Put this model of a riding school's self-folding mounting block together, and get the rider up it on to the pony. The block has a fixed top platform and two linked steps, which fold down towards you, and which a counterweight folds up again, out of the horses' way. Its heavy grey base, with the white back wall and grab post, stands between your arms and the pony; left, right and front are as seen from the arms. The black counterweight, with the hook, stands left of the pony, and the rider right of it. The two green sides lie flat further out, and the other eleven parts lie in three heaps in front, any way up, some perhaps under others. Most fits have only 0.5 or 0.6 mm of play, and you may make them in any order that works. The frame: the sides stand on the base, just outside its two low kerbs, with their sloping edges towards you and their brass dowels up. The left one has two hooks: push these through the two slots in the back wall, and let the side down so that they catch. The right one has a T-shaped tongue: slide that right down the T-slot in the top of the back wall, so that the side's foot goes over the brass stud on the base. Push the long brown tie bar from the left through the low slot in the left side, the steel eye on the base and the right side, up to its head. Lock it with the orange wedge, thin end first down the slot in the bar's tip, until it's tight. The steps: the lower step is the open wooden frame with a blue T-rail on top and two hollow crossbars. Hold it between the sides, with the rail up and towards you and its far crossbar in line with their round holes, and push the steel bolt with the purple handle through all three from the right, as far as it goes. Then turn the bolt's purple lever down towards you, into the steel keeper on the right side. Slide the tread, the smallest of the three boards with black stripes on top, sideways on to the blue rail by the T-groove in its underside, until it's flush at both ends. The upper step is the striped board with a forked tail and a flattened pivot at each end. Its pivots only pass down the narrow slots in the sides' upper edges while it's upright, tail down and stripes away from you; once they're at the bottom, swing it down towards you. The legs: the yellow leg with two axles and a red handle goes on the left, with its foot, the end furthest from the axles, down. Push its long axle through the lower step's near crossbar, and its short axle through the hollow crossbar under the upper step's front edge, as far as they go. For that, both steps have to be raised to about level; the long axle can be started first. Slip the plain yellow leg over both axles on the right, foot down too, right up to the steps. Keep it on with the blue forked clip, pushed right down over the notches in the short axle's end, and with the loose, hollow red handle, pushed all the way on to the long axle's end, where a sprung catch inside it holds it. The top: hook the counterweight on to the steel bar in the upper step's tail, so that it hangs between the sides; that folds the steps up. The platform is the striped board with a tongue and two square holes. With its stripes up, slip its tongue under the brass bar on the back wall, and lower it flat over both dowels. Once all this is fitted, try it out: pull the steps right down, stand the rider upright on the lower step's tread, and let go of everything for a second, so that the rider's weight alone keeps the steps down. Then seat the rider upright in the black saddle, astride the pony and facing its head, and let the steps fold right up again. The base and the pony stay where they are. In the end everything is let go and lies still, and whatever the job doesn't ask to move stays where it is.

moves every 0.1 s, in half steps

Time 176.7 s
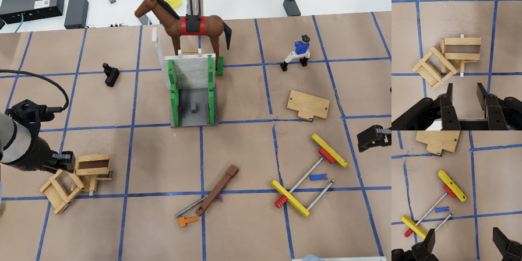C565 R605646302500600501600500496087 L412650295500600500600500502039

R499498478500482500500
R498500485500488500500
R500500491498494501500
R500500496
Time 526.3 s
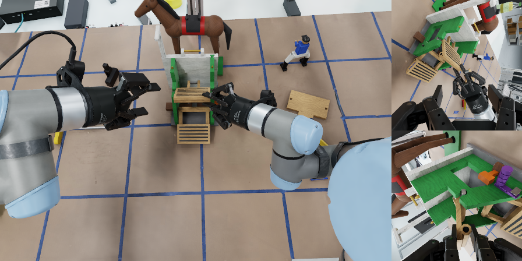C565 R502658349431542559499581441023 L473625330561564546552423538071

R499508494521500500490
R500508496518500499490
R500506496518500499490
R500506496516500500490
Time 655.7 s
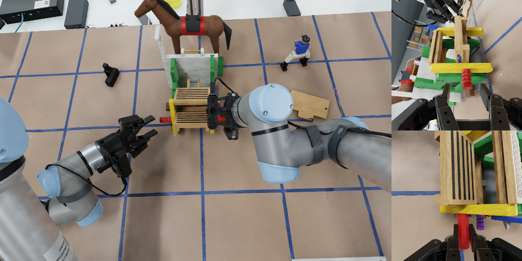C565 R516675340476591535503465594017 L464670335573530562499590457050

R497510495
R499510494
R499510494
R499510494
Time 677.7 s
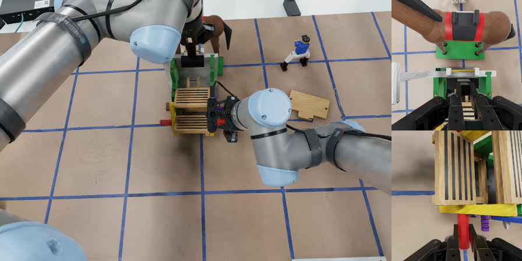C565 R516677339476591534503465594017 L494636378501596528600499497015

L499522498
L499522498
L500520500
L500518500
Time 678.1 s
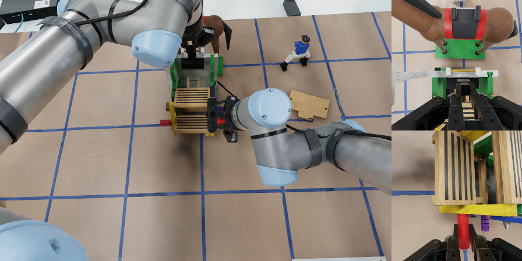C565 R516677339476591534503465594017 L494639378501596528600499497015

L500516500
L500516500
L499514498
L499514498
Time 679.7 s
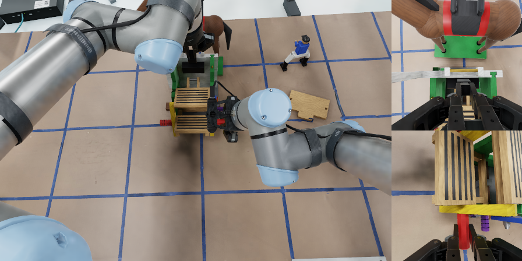C565 R516677339476591534503465594017 L494643378501596528600499497015

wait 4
L499504498498500501490
L499504498494500501490
L499510498494500501490
L500516500
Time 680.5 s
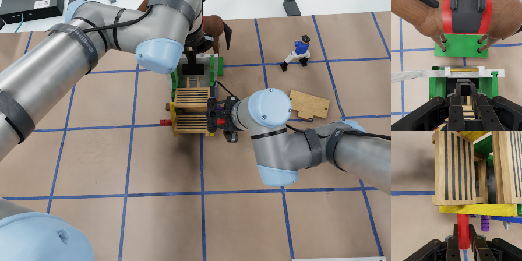C565 R516677339476591534503465594017 L494645377501596527600500497015

L500520500
L501524502
L501526502
L500530500
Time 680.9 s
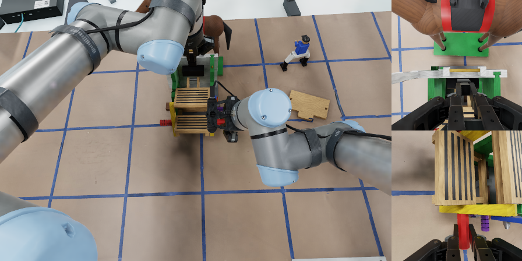C565 R516677339476591534503465594017 L494647377501597526600500497015

L500530500
L500530500
L500530500
L500530500
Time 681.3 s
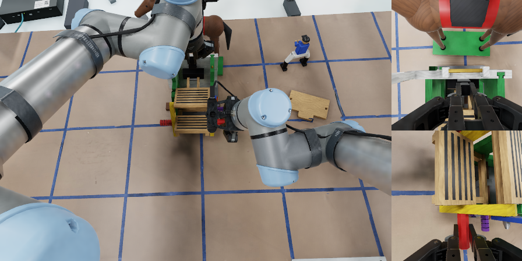C565 R516677339476591534503465594017 L494651377501597526600500497015

L500524500
L500522500
L500520500
L500518500
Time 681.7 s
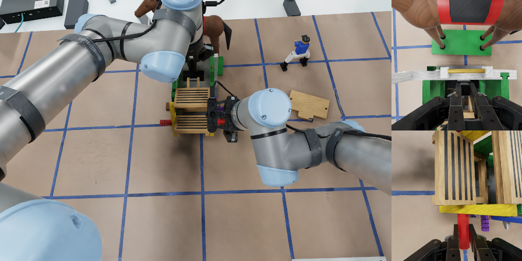C565 R516677339476591534503465594017 L494654377501597526600500497015

L501518497
L501518497
L500516496
L501512493
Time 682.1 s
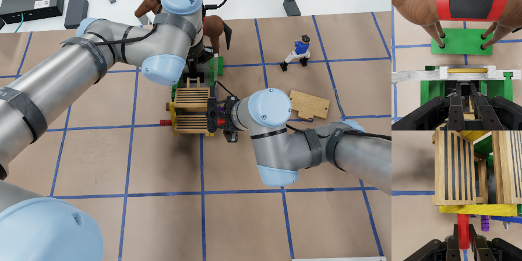C565 R516677339476591534503465594017 L494656377501597526600500497015

L501508490
L501504490
L500500488
L503498489
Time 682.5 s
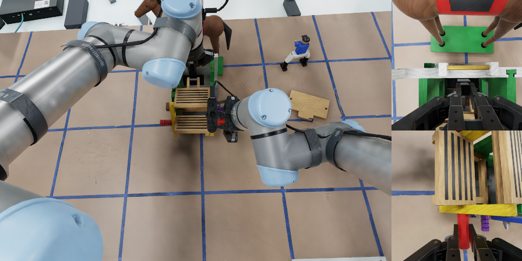C565 R516677339476591534503465594017 L494657376501597525600500497015

L501496490
L501496490
L502496492
L501494493
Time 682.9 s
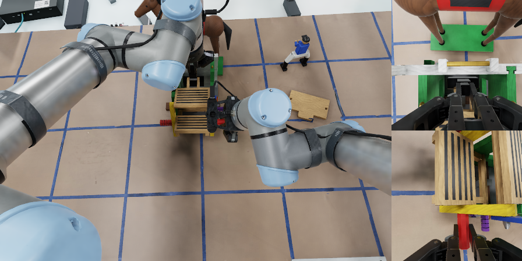C565 R516677339476591534503465594017 L494658375501597525600500497015

L501494493
L501494493
L501496493
L501496493
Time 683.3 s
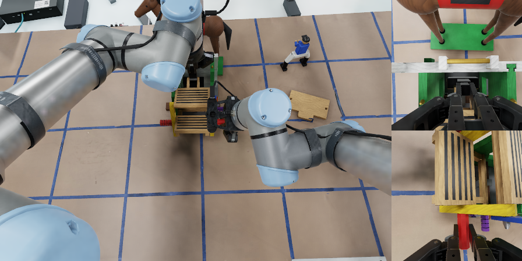C565 R516677339476591534503465594017 L494658374501597525600500497015

L502496492
L502496492
L502496492
L501496493
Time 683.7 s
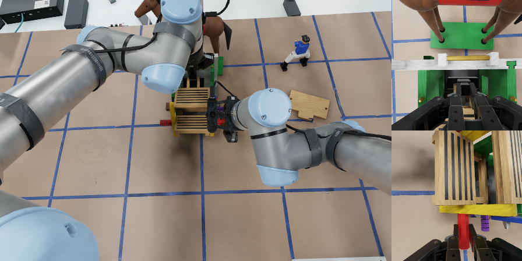C565 R516677339476591534503465594017 L494658373501597525600500497015

L502496495
L501496497
L501496497
L502496499
L502496499
L502496499
L500496500
L500496500
L500496500
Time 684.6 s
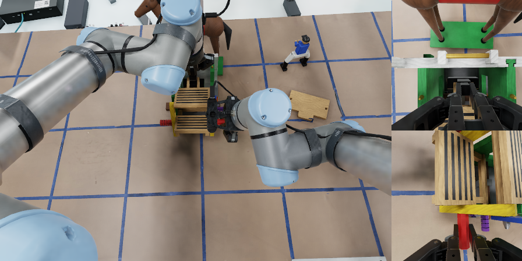C565 R516677339476591534503465594017 L494658373501597525600500497015

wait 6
L500502500
L500504500
L500504500
L500504500
L500506500
L500506500
L500506500
L500506500
L500506500
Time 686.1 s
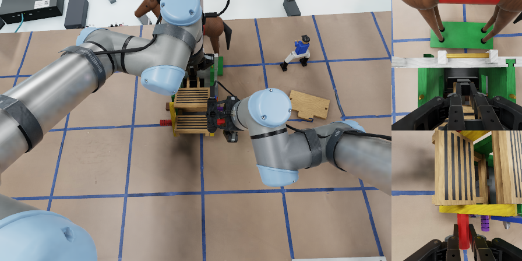C565 R516677339476591534503465594017 L494658373501597526600500497015

L500506500
L500506500
L500504500
L500504500
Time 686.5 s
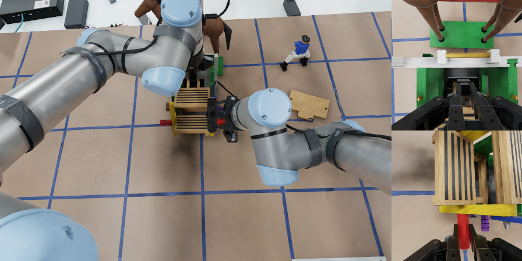C565 R516677339476591534503465594017 L494659373501597526600500497015

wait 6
L500500500
hold
L500502500
hold
L499502498
L499504498
L499506498
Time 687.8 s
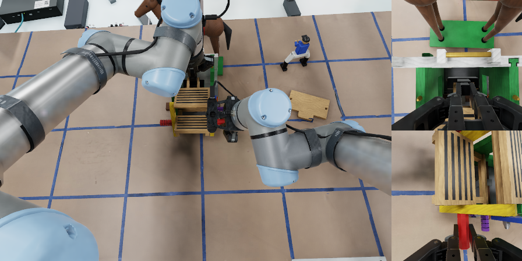C565 R516677339476591534503465594017 L494659373501597526600500497015

L500506500
L500506500
L500506500
L500506500
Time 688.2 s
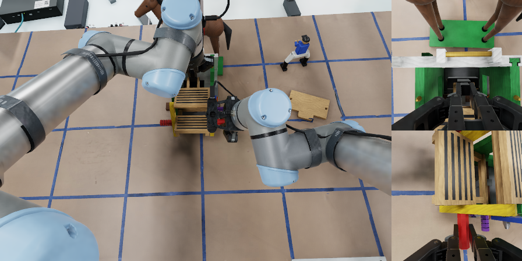C565 R516677339476591534503465594017 L494660373501597526600500497015

L500506500
L500506500
L500506500
L500506500
L500506500
L500506500
L500504500
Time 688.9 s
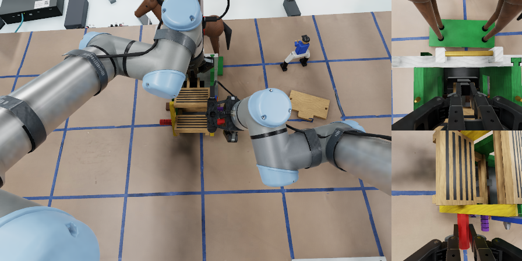C565 R516677339476591534503465594017 L494661372501597526600500497015

hold
hold
hold
hold
hold
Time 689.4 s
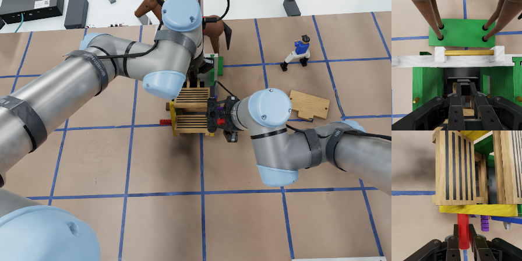C565 R516677339476591534503465594017 L494661372501597525600500497015

L500498500502500499530
L500498500502500499530
L500498500502500499530
L500498500500500500530
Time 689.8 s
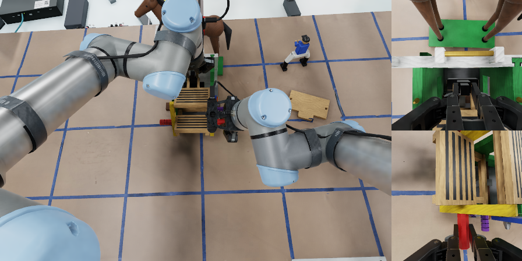C565 R516677339476591534503465594017 L494661373501597526600500497030

L499498498500500500522
L501500497500500500507
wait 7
L500488496
L499476494
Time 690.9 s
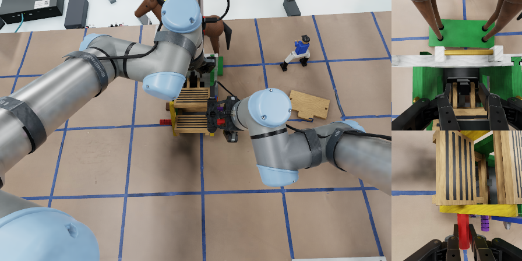C565 R516677339476591534503465594017 L494661372501596526600500497045

L498466492
L500462491
L500456491
L500454491
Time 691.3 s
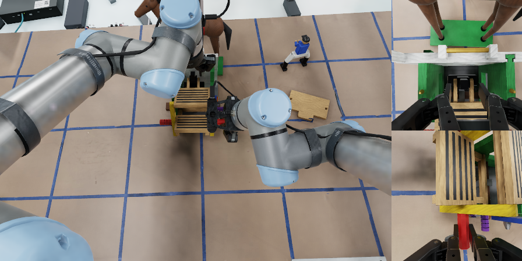C565 R516677339476591534503465594017 L494657371501597526600500497045

L500452491
L499450489
L499450489
L500454491
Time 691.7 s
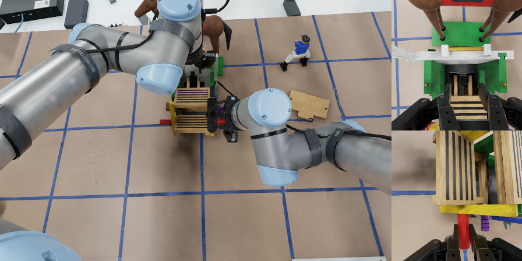C565 R516677339476591534503465594017 L494651369501597526600500497045

R499494503 L500454491
R500488504 L500456491
R498486505 L500458491
R499480510 L499468494
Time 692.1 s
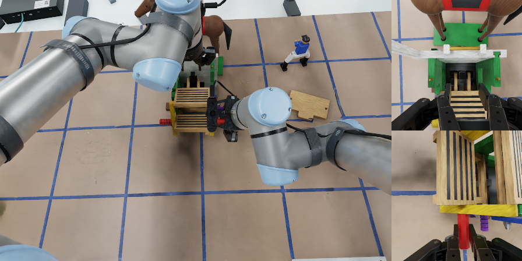C565 R516677339477591534503466594017 L494646368501597526600500497045

R500476512 L501478497
R500474516 L500488500
R499472519 L501492502
R499478514 L499496503
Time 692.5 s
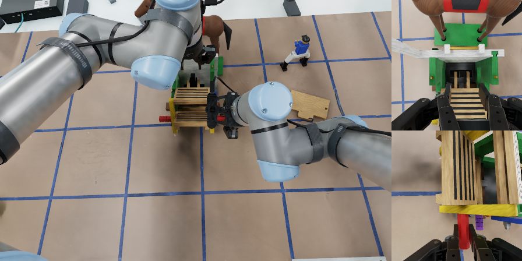C565 R516674341477591534503466594017 L494645368501597526600500497045

R499478514 L499496503
R499480514
R499482514
R499484514
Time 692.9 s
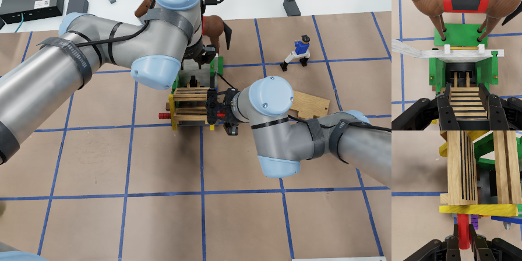C565 R516672342477591534503466594017 L494644368501597526600500497045

R500484516
R499486514
R499486514
R499488514
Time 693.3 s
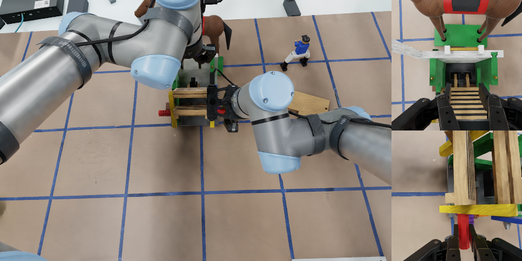C565 R516671344477591534503465594017 L494644368501596526600500497045

R500490512
R500492512
R499492510
R499494510
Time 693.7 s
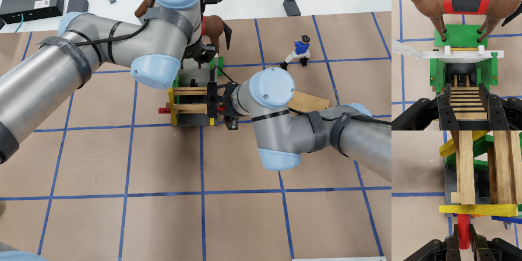C565 R516669345477591534503465594017 L494644368501596526600500497045

R500494509
R500496509
R499496507
R499498507
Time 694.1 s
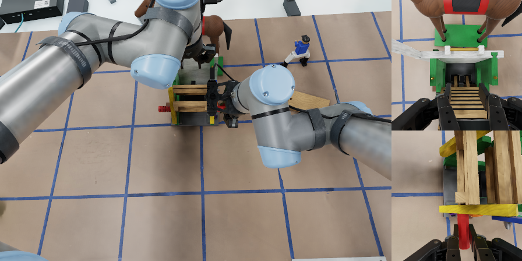C565 R516669346477591534503465594017 L494644368501596526600500497045

R499498507
R499498507
R499498507
R499498507
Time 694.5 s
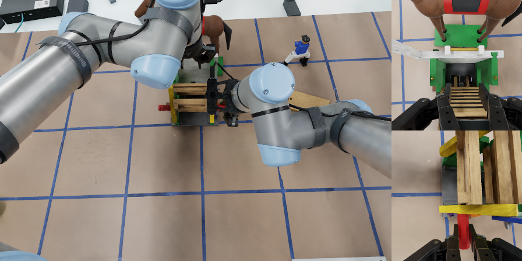C565 R516668347477591534503465594017 L494644368501596526600500497045

R499498507
R499498507
R499498507
R498498505
